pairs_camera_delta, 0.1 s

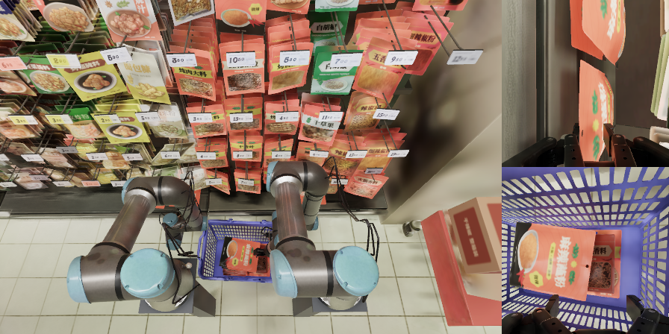R 74 485 1615, -24 48 84, 97 13 20, 87. L -397 218 1768, 0 -59 81, -1 -81 -59, 33. Camera 1857, -2 -50 -87

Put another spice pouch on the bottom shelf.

R: position x=+0 y=+0 z=+0 grip=+1 | L: position x=+0 y=+0 z=-6 rotation rx=+0.0 ry=+0.0 rz=-0.1 grip=+15
